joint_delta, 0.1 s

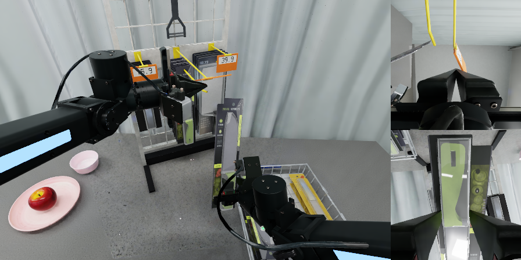R joints 32 69 14 32 13 17, 305 -111 248, 88 28 -38, -22 95 20, 41. L joints -22 87 72 12 50 91, 358 -32 517, 31 -95 -2, 2 -1 100, 0. Camera -57 3 709, 80 -4 -60, -6 -100 -1

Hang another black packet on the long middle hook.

R568596522658580377459
